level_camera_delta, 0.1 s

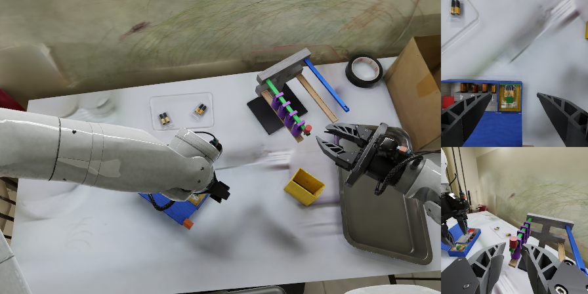R 234 661 272, -79 24 57, 58 -3 81, 27. L -23 779 202, 10 98 15, 83 0 -55, 69. Camera 864, 2 94 35, 100 -2 0

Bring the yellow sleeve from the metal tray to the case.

R538484498496507497501 L543466501504501497510
